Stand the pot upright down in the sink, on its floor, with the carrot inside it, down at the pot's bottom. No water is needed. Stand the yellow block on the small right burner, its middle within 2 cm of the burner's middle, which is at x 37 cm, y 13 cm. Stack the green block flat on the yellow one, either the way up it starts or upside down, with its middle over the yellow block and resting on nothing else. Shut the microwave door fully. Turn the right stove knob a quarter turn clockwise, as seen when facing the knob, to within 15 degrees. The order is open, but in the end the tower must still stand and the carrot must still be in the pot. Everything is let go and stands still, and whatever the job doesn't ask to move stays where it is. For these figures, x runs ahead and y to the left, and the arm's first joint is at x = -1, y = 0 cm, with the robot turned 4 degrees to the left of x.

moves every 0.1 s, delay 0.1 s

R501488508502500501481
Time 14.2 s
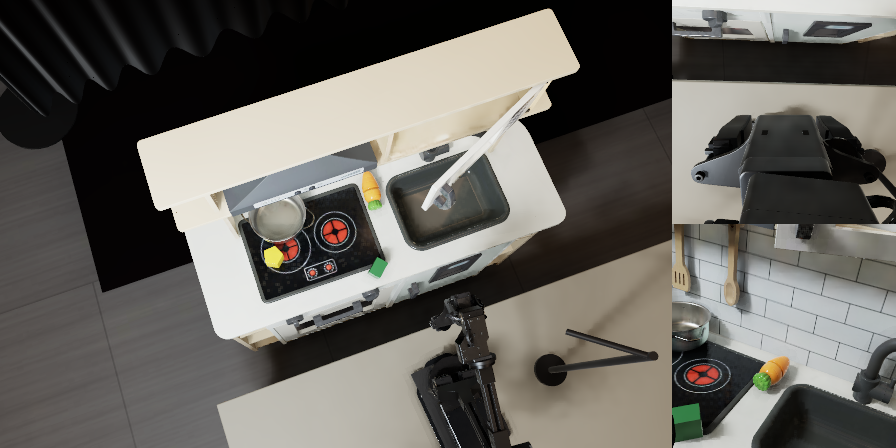C574 R555808289499599512406503465052

R500476517503500503481
R501467524510501506466
R502466529515501508476
R503463529518502508483
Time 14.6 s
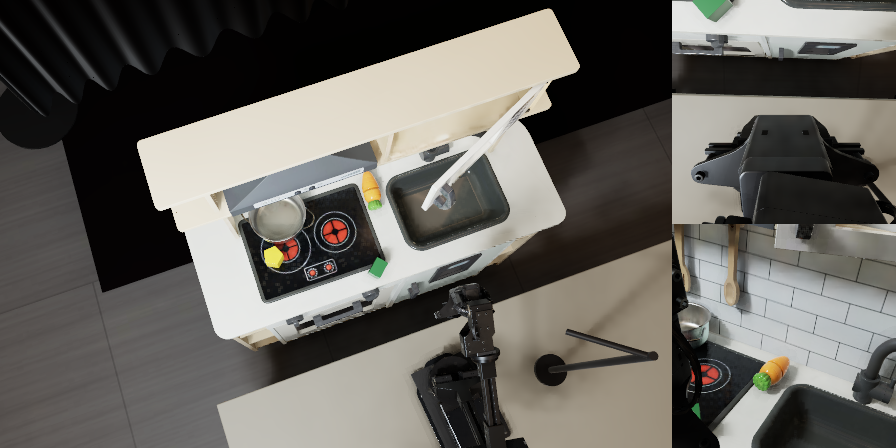C574 R556797295494597523406502465012

R503463529519502508494
R503463529519501508500
R503463530518502509500
R502463531518502509500
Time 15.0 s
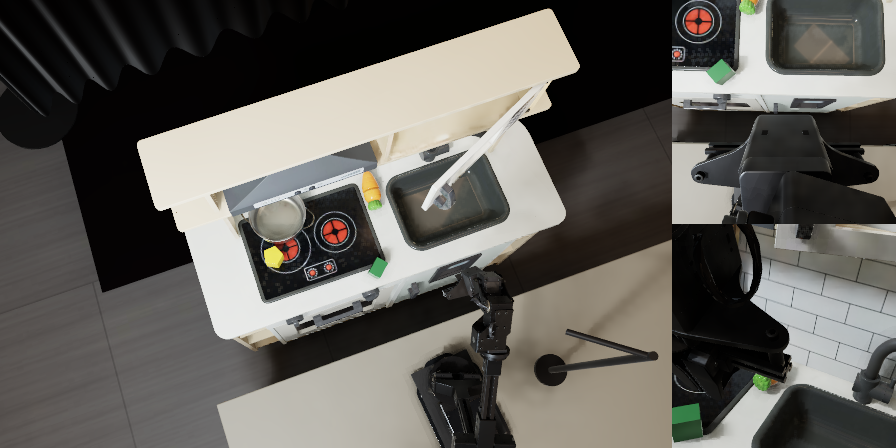C574 R556784305485588545406501467002

R502464531519501508500
R499464531519501508500
R497465532518501508500
R489473530515500507500
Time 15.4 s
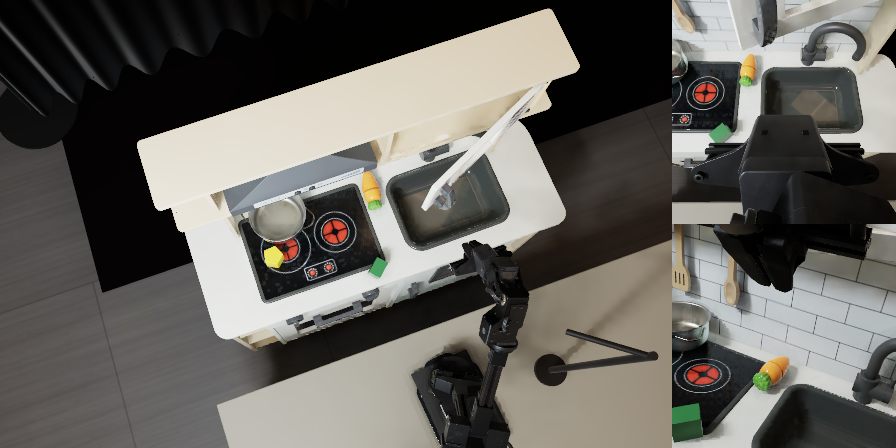C574 R556769316478571567405501468002

R482481528512499506500
R474488526508497504500
R469492526504497502500
R467495527502497501500
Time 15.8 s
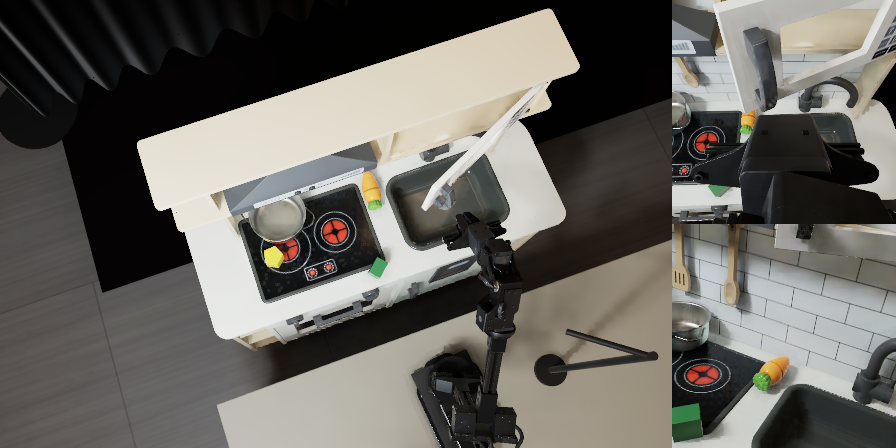C574 R551762326477559577404500471002

R465498528500496501500
R466500529500496502500
R469501529500496502500
R479502520500497501500
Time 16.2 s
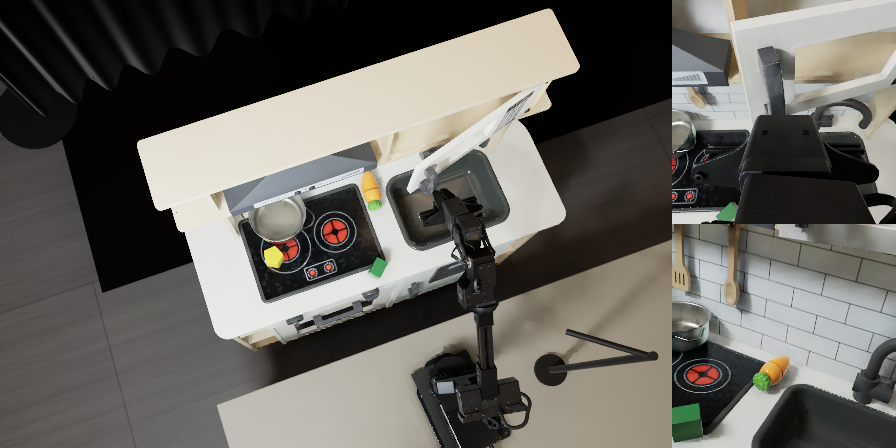C574 R541760337476558578405500470002

R482503518499497501500
R483500518
R484501518499498501500
R486504515
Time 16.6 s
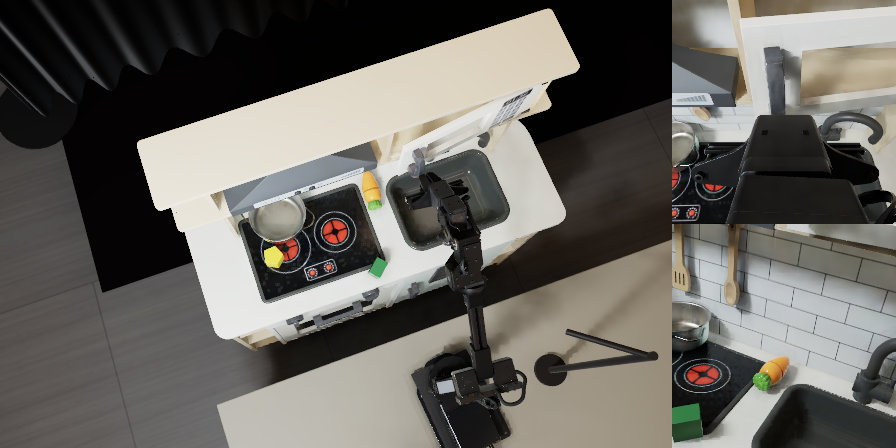C574 R537760343475558578405500469002

R488503512
R489503510
R490503509
R490502509
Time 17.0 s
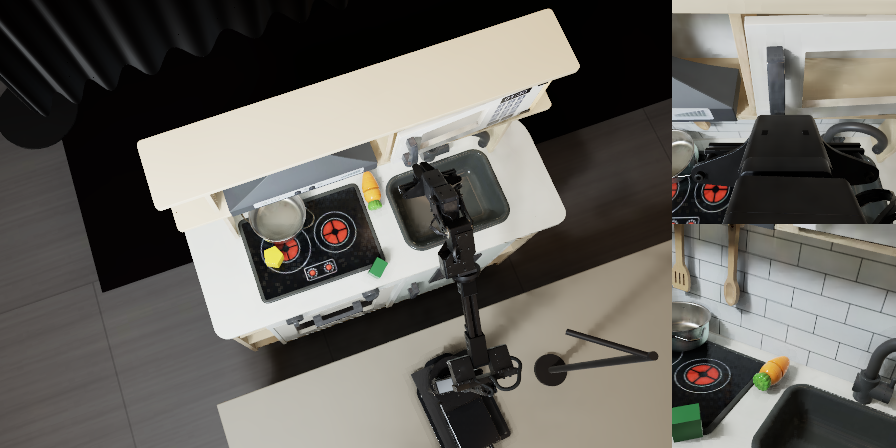C574 R534760347475557578405500469002

R491502509
R490503509
R492502506
R493503504
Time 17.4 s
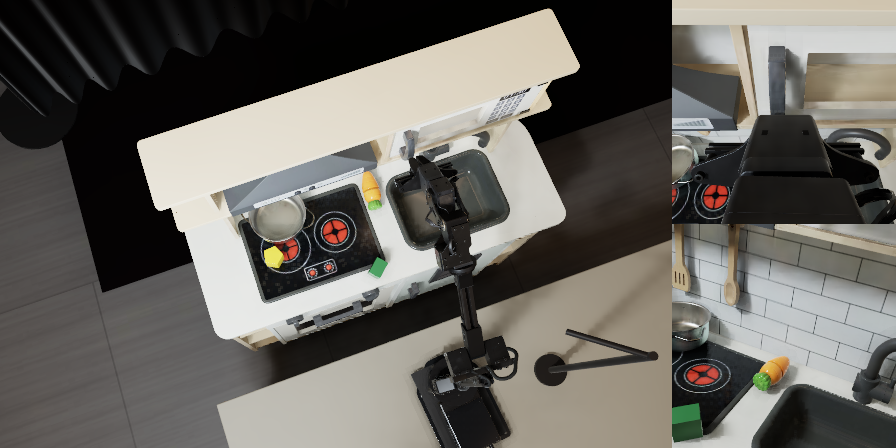C574 R533760349475557578405500469002

R494502502
R494502502
R494502502
R494502502
R495502502
R495502502
R496502501
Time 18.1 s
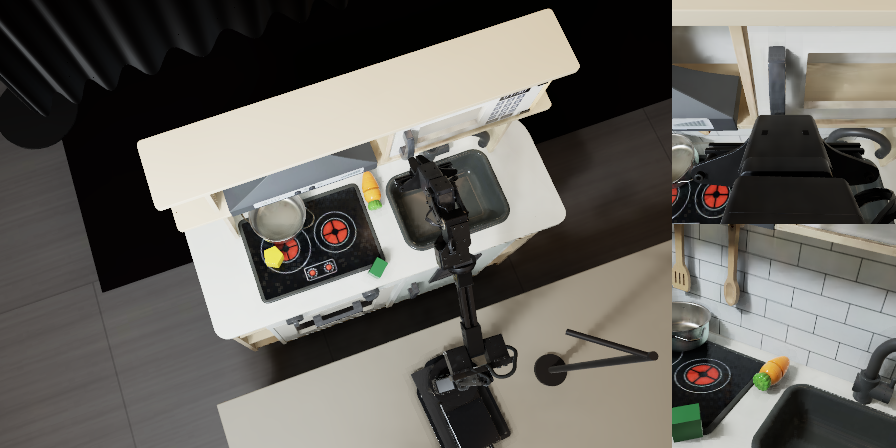C574 R533760349475558578405500469001

R497501501499499500505
R498501501499499500505
R498502501
R498501501
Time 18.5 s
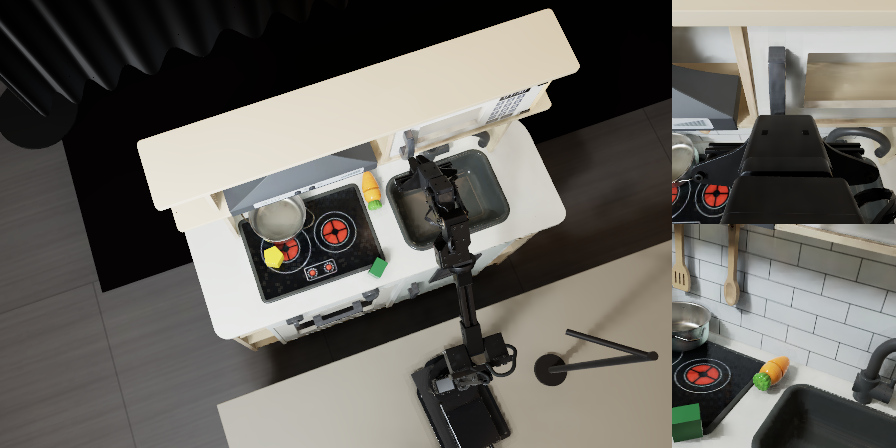C574 R533760349475558577405500470002

hold
R498504495501500500500
R497508489
R489514484
R485521484499499500500
